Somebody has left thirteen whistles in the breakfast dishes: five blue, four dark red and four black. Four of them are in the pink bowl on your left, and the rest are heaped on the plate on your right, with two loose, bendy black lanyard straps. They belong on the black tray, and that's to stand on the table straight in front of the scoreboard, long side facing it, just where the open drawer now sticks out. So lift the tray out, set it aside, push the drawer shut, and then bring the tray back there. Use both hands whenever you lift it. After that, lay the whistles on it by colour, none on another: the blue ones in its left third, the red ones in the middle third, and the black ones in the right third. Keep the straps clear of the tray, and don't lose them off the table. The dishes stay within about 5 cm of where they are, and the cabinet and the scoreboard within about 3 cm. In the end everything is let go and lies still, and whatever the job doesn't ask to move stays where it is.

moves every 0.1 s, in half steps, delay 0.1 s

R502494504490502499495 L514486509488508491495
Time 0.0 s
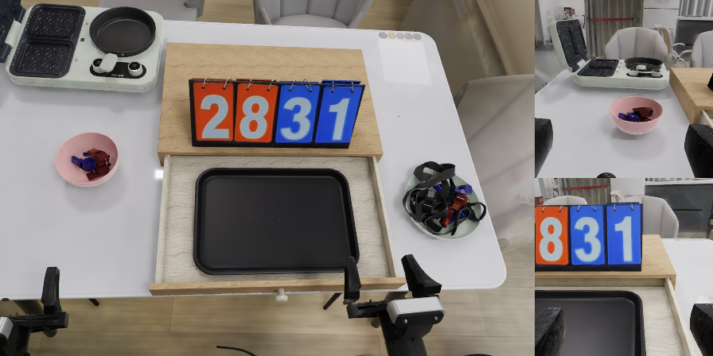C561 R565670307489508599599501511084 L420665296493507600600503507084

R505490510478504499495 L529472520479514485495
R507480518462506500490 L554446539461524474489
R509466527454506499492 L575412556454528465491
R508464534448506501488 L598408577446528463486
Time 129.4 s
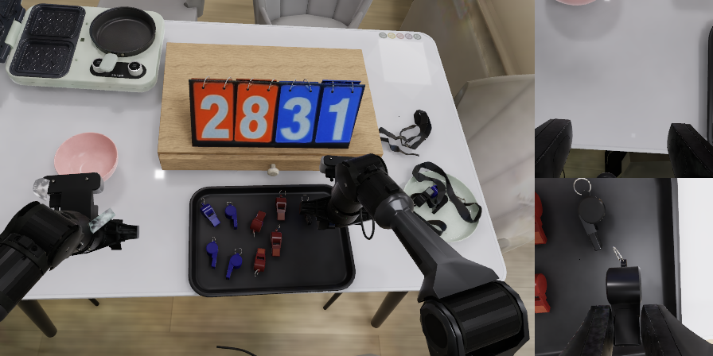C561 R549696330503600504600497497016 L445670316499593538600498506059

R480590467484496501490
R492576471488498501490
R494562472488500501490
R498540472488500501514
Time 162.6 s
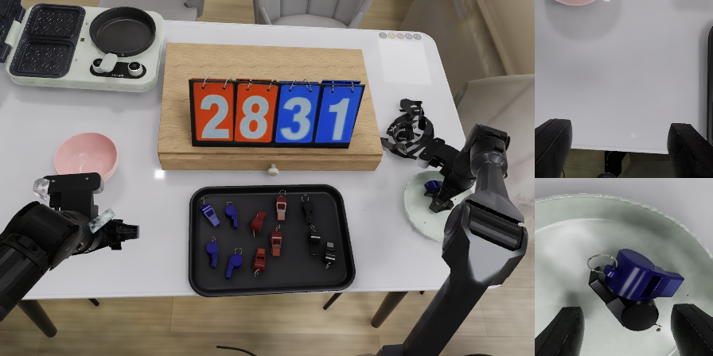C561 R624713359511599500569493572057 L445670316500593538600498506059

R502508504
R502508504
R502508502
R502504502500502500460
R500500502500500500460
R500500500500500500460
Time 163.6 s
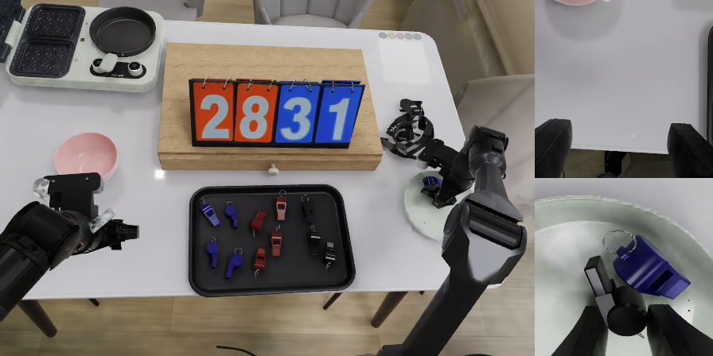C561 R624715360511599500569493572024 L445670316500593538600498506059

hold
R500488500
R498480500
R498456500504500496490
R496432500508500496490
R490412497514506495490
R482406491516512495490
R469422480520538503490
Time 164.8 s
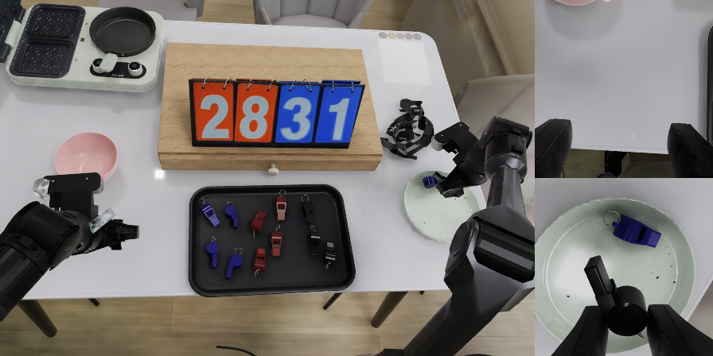C561 R620693355513599511590484541024 L445670316500593538600498506059

R451446471525582519490
R457454478521572517490
R465464484519562515490
R476484493512538509490
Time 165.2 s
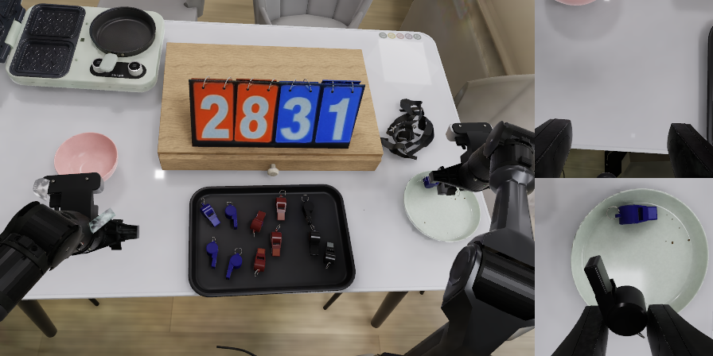C561 R613683349512598518599489497024 L445670316500593538600498506059

R486498499506520506490
R494506506502506502490
R496508508
R496508508
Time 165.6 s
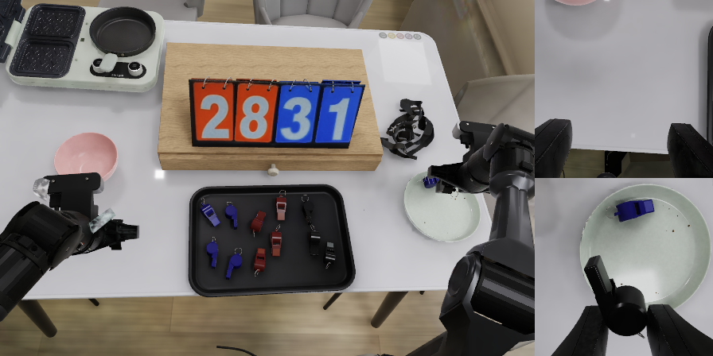C561 R611681347512597519598491484024 L445670316500593538600498506059

R498508508
R500508506
R500506506
R500506504
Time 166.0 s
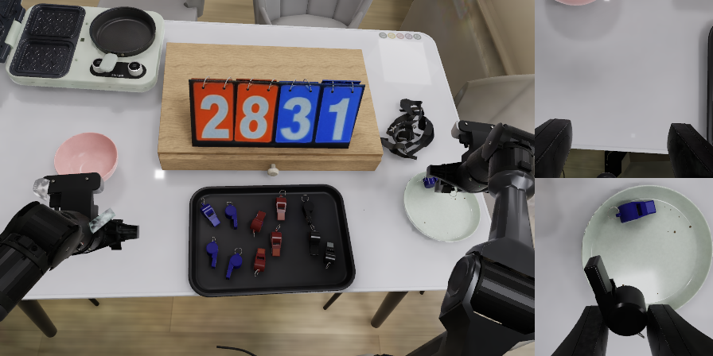C561 R611681348512597520598491484024 L445670316500593538600498506059

R500506502
R502504502
hold
hold
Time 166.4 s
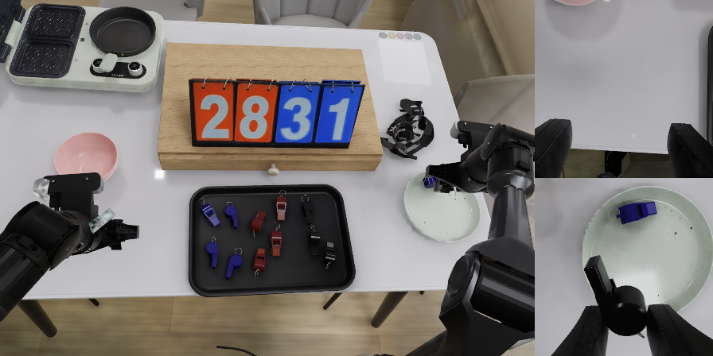C561 R611682348512597520598491484024 L445670316500593538600498506059

hold
hold
R474506497498502500490
R450514491
R411528481492506500490
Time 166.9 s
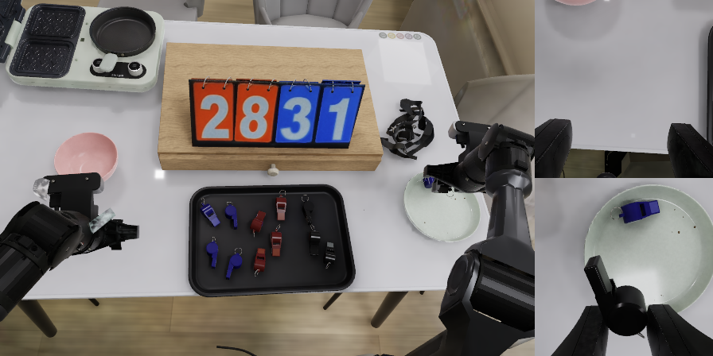C561 R608683348511598519598492484024 L445670316500593538600498506059

R389532474490508495490
R371538471488510495490
R364542469488510493490
R362542466486510493490
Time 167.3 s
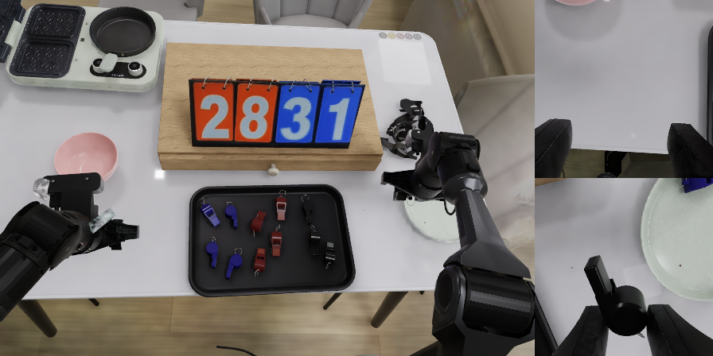C561 R588689345512599512598490481024 L445670316500593538600498506059

R362542466486512493490
R378544467484512493490
R392550464482512493490
R432564468484508491490
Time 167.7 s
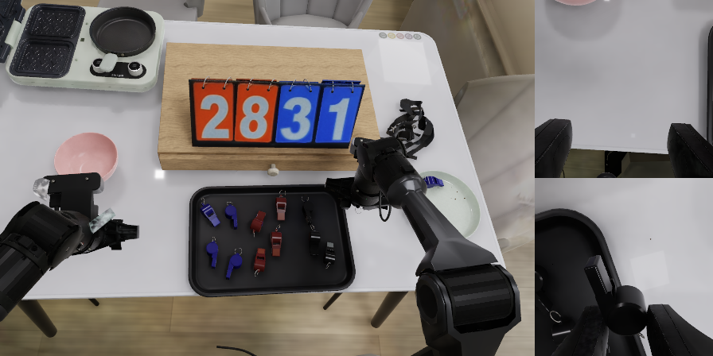C561 R563695342513599508597489477024 L445670316500593538600498506059

R461572472488504491490
R491574481490502491490
R505572490494500492490
R511558491496500492490
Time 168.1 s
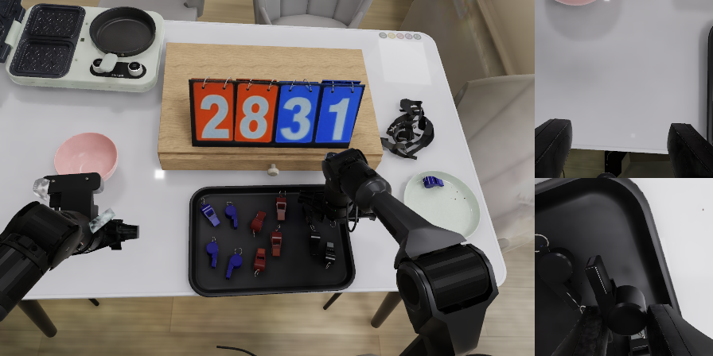C561 R554706339514599503596487474024 L445670316500593538600498506059

R513546489496498494490
R513526489494498494514
R515512489494498494509
R515504489494498492506
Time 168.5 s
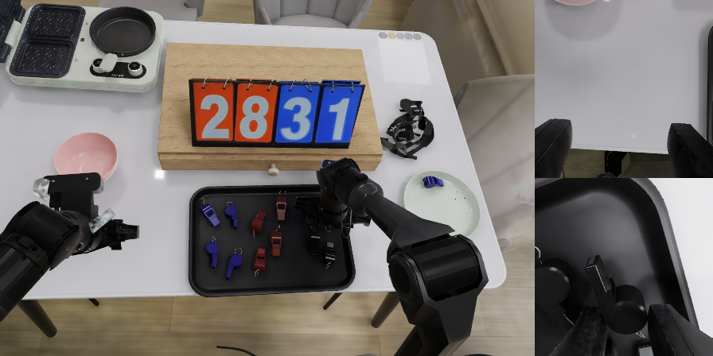C561 R554713339514599504596487474029 L445670316500593538600498506059

R515502489494498492500
R513474489494498494500
R511446487494498494500
R523418489496500494500
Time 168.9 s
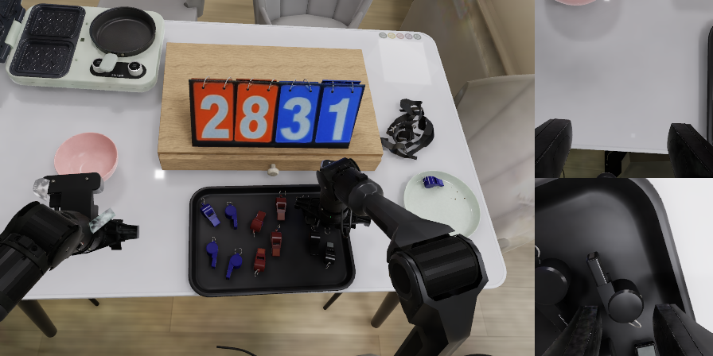C561 R554712339515599503595486473032 L445670316500593538600498506059

R534402492
R586418497504504496508
R632436501510510497508
R666450507514514497511
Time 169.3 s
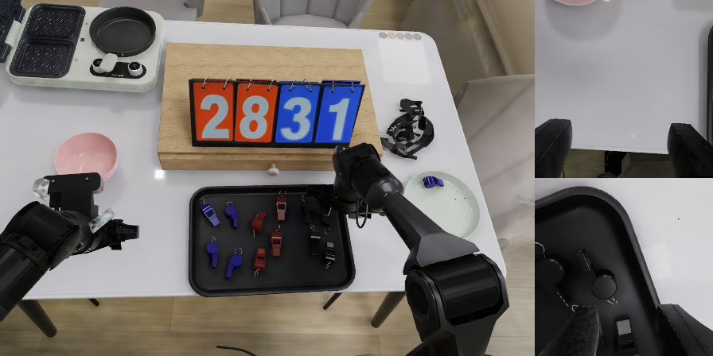C561 R561698340514599507595488471038 L445670316500593538600498506059

R676460508514514497508
R676462510516512499511
R676458512518512501508
R669452517520510501510
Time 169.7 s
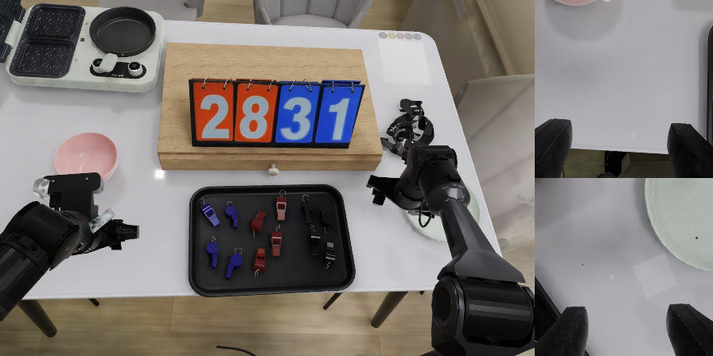C561 R589691342515598514591492460052 L445670316500593538600498506059

R665448521522510499507
R637460519516508499507
R611472516514506501500
R563482511508502500500
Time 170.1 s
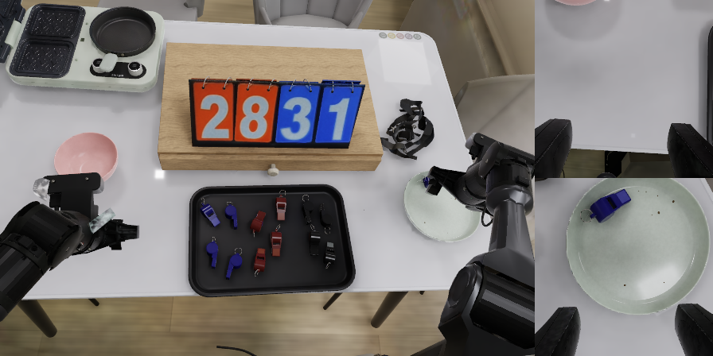C561 R615684345515596524588498452063 L445670316500593538600498506059

R530490506
R510492503
R506494502
R506494500
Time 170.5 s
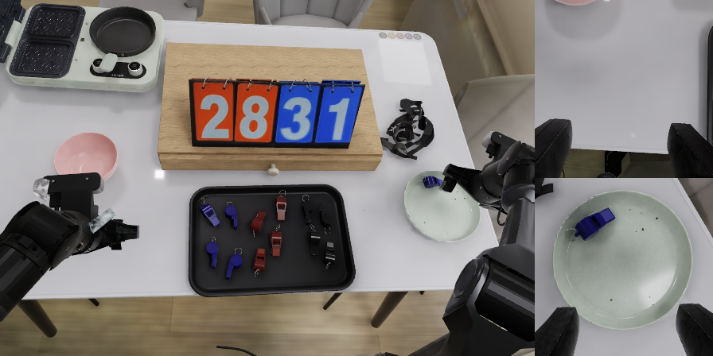C561 R620684346514596526587500451064 L445670316500593538600498506059

R506492500
R506494500
R504496500
hold
